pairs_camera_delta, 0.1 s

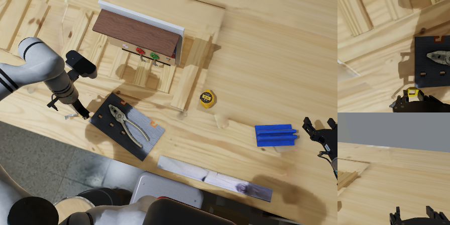R 443 31 645, 7 -66 75, 100 5 -5, 64. L -303 2 762, -9 38 92, 79 59 -17, 28. Camera 794, 0 -22 -97

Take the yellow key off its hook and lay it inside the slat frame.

L: position x=-20 y=+12 z=+2 rotation rx=-3.7 ry=-3.3 rz=+3.5 grip=-13
